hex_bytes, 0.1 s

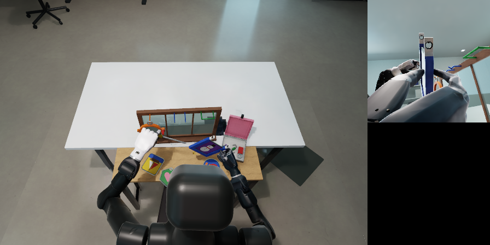R 201 983 501, -68 -69 23, 20 13 97, 13, tips 1 93 166, 1 131 179, -12 97 120, -32 101 120, -51 103 118. L -107 904 530, 31 67 67, 40 -73 55, 15, tips -13 112 155, -13 154 160, 5 116 106, 20 117 104, 41 119 104. Camera 1200, 1 83 56, 100 -1 0

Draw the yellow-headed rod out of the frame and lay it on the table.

800800800800800800FFF80080080080080080080080080080080080080080080081B7AF83A84D7F57B7FFF800800800800800800800800800800800800800800800
